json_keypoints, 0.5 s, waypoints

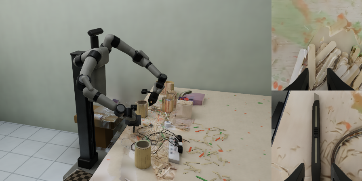R 384 -236 54, -18 62 -76, 96 29 1, 28. L 384 152 49, -40 14 -91, -6 98 18, 19. Camera 909 -1657 857, -32 88 -34, 94 34 0
{"right": {"points": [405.6, -310.1, 146.0, 361.6, -242.6, 53.9, 407.2, -228.9, 54.5]}, "left": {"points": [432.1, 135.6, 158.0, 382.9, 171.2, 52.7, 385.3, 133.0, 45.8]}}

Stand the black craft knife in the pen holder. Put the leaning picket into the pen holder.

{"right": {"points": [403.5, -310.9, 106.6, 361.1, -242.5, 14.9, 402.5, -230.2, 15.2]}, "left": {"points": [424.0, 133.5, 127.1, 374.0, 171.0, 22.5, 376.2, 129.1, 15.0]}}
